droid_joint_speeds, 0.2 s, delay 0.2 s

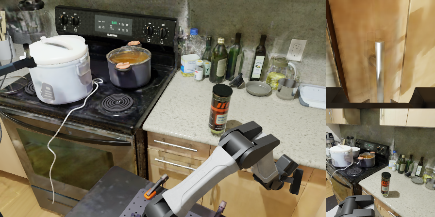R joints -32 151 85 24 -36 64, 522 -173 375, 82 17 -54, -53 -9 -84, 36. Camera -316 -201 1189, 71 40 -58, 49 -87 0

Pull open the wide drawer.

[0.00, 0.01, -0.01, 0.03, 0.00, 0.00, 0.52]
